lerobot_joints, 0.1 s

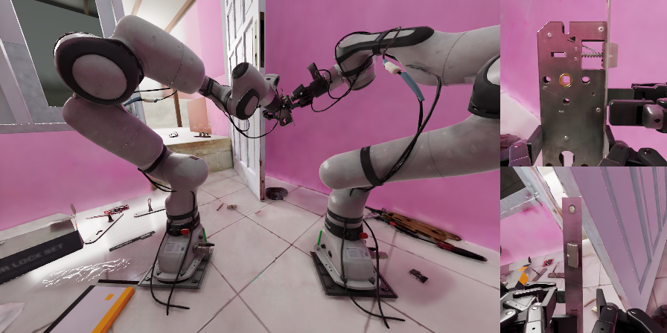R joints 37 -66 -25 -147 25 124 -31, 337 -147 596, 33 81 -48, 75 -54 -40, 50. L joints -23 -46 -29 -153 -2 176 -52, 328 -117 549, 75 -53 -40, -33 -82 48, 68. Camera -532 -1 537, 96 7 -28, 6 -100 -2
{"right_j1.pos": 36.7, "right_j2.pos": -66.3, "right_j3.pos": -25.1, "right_j4.pos": -146.7, "right_j5.pos": 25.2, "right_j6.pos": 124.2, "right_j7.pos": -31.5, "right_grip.pos": 56, "left_j1.pos": -23.3, "left_j2.pos": -46.0, "left_j3.pos": -29.5, "left_j4.pos": -153.0, "left_j5.pos": -2.3, "left_j6.pos": 175.9, "left_j7.pos": -52.4, "left_grip.pos": 76}

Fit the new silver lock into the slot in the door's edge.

{"right_j1.pos": 37.6, "right_j2.pos": -65.9, "right_j3.pos": -24.9, "right_j4.pos": -146.9, "right_j5.pos": 25.8, "right_j6.pos": 125.1, "right_j7.pos": -31.9, "right_grip.pos": 56, "left_j1.pos": -23.3, "left_j2.pos": -46.0, "left_j3.pos": -29.5, "left_j4.pos": -153.0, "left_j5.pos": -2.3, "left_j6.pos": 175.9, "left_j7.pos": -52.4, "left_grip.pos": 31}
